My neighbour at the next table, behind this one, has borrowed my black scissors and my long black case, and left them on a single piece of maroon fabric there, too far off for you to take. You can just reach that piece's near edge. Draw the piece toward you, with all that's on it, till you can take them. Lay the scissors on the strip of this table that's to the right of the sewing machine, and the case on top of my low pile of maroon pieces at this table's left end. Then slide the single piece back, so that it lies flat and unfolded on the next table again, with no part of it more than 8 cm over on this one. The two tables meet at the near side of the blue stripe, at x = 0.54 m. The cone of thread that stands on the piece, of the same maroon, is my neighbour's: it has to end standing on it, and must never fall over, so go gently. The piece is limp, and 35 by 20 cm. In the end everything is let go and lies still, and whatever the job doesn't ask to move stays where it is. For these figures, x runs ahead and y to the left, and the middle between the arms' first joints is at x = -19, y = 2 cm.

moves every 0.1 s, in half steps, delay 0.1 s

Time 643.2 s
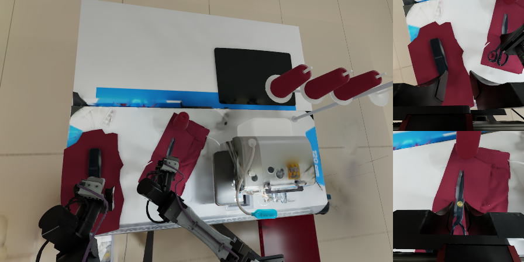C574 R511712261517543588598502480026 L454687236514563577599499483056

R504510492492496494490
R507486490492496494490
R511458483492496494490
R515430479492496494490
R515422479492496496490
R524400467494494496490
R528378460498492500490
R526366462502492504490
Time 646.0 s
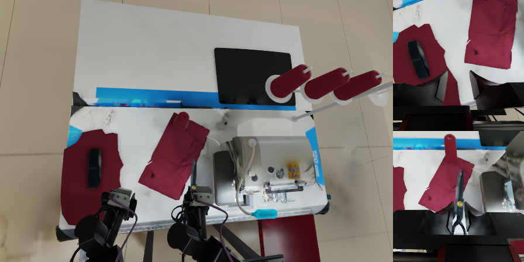C574 R532671233506550586600494496025 L474691229522557579596501473056

R553362447511488511490 L568504490516502501500
R553378447509488510490 L564504490514502501500
R557382445508486508490 L566504490514500501500
R559384444508484508490 L566502490516500501500
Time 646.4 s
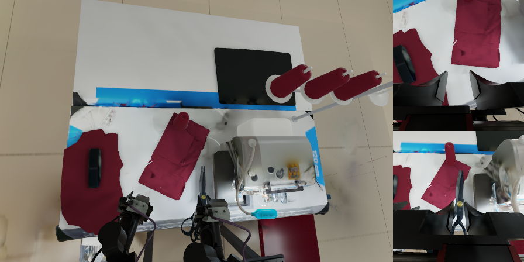C574 R538659227501549587600496501025 L486693226527554580594503467056

R559392446506484508490 L564504490516500499500
R565394444506484508490 L564504490516500499500
R569398442508482508490 L564502492516498499500
R569408444508484508490 L560500492516498499500
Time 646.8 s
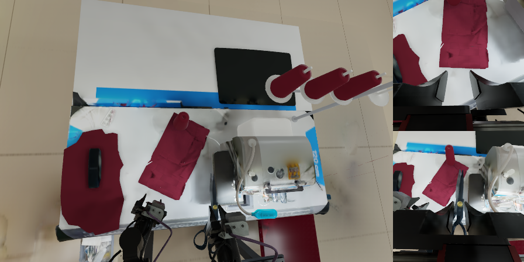C574 R545650220495550587600496507025 L498696222531550581592505461056

R573412442508482508490 L562500490518498499500
R577416443509480510490 L564500492518496499500
R575424445506480508490 L560498492518496499500
R579430447506478508490 L548494497518494497500
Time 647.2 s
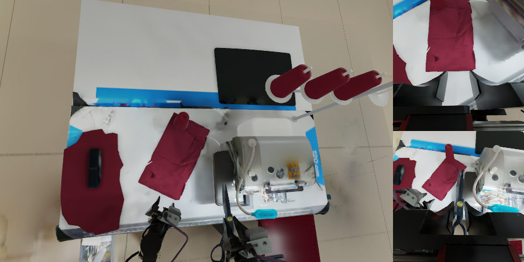C574 R555644212489550586599496515025 L511698219536546581589507456056

R583434449509478510490 L538492500516492497500
R583446453506480508490 L534494500514492497500
R587444453508480508490 L518496503510492497500
R585444453509478510490 L502500504506490498500
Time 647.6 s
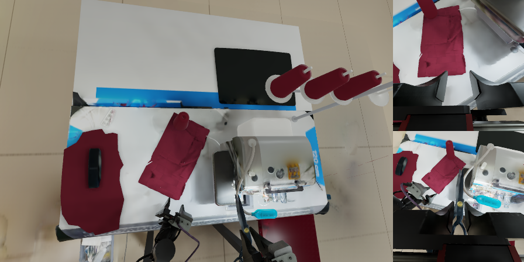C574 R565640205481551584597497524025 L519698217539541583588510453056

R579450455508480508490 L494504504504490498500
R583452455508484508490 L494506502502492498500
R584454457508486508490 L496508500502492498500
R580460461508490508490 L496508498500492498500
